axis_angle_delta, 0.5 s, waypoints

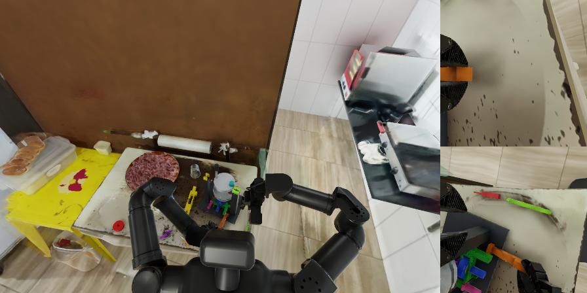R 391 -106 205, 17 11 -98, 0 99 12, 25. L 335 30 36, 46 -19 -87, 38 92 0, 18. Camera -121 26 1207, 68 1 -73, 4 -100 2

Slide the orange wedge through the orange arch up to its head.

right position: 0.0 0.0 0.0
left position: 0.7 -0.2 0.1; rotation: -0.27 -0.96 0.05 0.2; gripper: 0.0
